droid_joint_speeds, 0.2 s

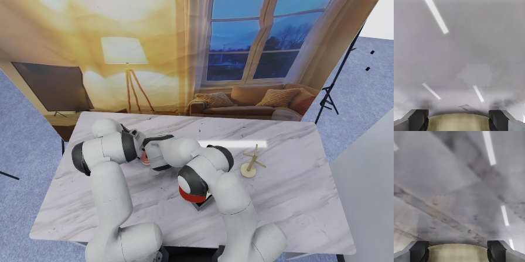R joints 34 49 14 -99 99 173 98, 494 234 16, 21 57 -80, -94 34 0, 55. L joints 18 45 2 -104 -34 117 19, 532 330 16, -21 -58 -78, 94 -34 0, 56. Camera -106 -9 1217, 57 1 -82, 5 -100 2

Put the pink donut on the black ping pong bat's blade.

[0.00, 0.02, 0.00, 0.02, 0.00, 0.01, 0.00, 0.28, 0.00, 0.01, 0.00, -0.01, 0.00, 0.02, 0.01, 0.28]
